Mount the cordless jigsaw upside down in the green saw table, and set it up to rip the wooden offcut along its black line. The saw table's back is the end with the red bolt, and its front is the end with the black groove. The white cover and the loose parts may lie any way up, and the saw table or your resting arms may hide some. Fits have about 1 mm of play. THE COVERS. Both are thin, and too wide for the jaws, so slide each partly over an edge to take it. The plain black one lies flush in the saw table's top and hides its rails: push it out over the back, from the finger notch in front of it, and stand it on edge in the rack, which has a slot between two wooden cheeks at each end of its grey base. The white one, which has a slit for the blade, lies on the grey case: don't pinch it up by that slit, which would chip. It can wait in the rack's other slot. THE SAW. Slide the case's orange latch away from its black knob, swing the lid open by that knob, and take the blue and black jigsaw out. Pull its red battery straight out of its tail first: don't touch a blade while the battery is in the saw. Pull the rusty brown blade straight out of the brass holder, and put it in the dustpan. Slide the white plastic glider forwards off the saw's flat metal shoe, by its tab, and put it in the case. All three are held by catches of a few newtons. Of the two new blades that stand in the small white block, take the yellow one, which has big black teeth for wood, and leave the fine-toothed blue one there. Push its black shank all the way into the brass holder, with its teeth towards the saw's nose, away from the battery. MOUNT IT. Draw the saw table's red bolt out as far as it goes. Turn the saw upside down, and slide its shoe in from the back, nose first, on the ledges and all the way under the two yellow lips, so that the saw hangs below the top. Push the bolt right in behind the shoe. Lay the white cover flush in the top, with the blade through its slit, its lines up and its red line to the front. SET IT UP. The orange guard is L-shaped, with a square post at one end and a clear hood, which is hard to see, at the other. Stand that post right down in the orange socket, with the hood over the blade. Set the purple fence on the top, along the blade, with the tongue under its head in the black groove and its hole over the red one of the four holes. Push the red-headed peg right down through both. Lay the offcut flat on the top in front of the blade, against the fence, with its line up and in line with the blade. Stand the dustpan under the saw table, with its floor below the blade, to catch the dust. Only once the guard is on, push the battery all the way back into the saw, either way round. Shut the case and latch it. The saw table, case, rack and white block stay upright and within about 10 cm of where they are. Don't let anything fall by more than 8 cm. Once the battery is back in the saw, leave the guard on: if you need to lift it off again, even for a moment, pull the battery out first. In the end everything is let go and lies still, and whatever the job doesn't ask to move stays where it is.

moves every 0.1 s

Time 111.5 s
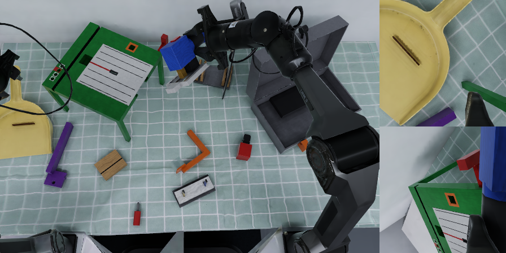C567 R503655369434565538538572443038 L398663342492592538557473578042

R497499501 L581472521515534495500
R497498501 L585480517513530493500
R497498501 L586483513513528492500
R498498500 L586482507513527492500
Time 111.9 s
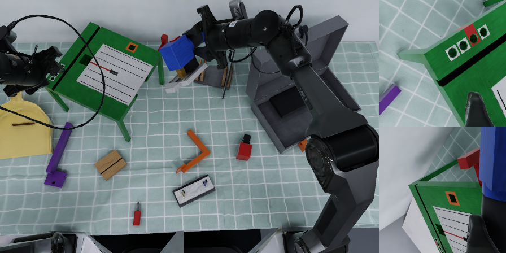C567 R502655369433565537538572442038 L427658347516587547579460547042

R499498500 L586481502513526492500
L585479495513526491500
L584478490512525490500
L583477484512525489500
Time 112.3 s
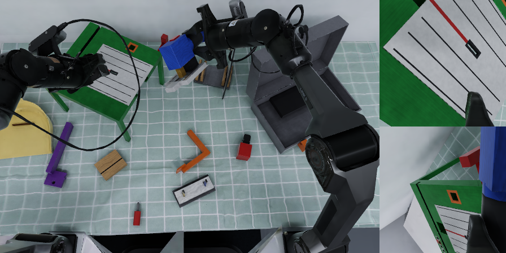C567 R502654369433564537538572442038 L454655345538580547584450519042

L582475479512524489500
L578475474512523488500
L574474470511523488500
L560476473510519489500
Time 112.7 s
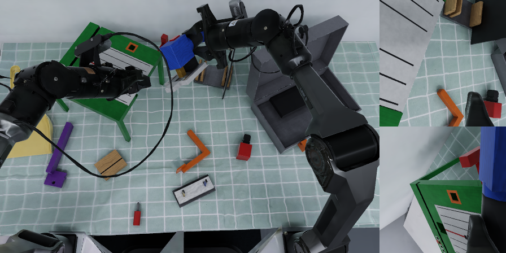C567 R502654369433564537538572442038 L479651336557572540580440492042

L548478476509515491500
L528482486507508493500
L515485494505503495500
L506487499504500497500
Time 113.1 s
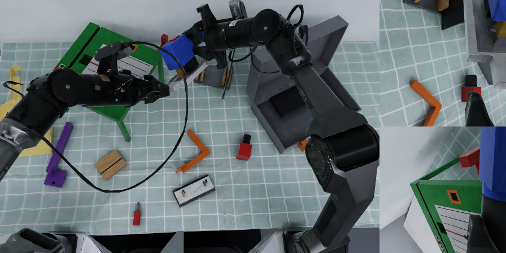C567 R502654369433564537538572442038 L487649331564568536576437483042

L504488501504500497500
L503488501504500497500
L503488501504500497500
L503490501504500498500
